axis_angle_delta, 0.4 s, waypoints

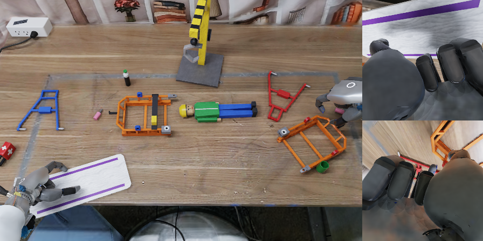R 518 -408 96, 0 -2 -100, -92 -39 0, 30, tips -35 -149 227, -31 -187 228, -10 -145 132, 11 -149 125, 27 -153 115. L 355 353 20, 19 -51 -84, 74 64 -22, 71, tips -38 126 238, -38 209 237, -4 146 139, 19 148 135, 33 153 123. Camera 38 34 879, 52 -1 -86, -2 -100 0

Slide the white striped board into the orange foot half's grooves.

right position: -0.4 -2.9 0.4; rotation: -0.48 -0.52 0.71 2.1; gripper: 3.2; thumb: 0.0 0.0 0.0
left position: -1.1 -0.1 -0.6; rotation: -0.22 0.96 0.17 1.3; gripper: 7.3; thumb: 0.0 0.0 0.0; index: 0.0 0.0 0.0
